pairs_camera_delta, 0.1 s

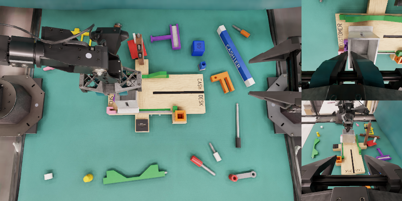R 228 -52 447, -93 0 38, 8 -98 21, 62. L -99 -29 587, -1 22 98, 100 -2 1, 4. Camera 673, 0 -22 -98

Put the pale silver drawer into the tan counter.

R: position x=+0 y=+0 z=+0 rotation rx=+0.0 ry=-0.1 rz=+0.0 | L: position x=+7 y=-5 z=-35 rotation rx=+0.2 ry=+2.2 rz=+5.1 grip=-4
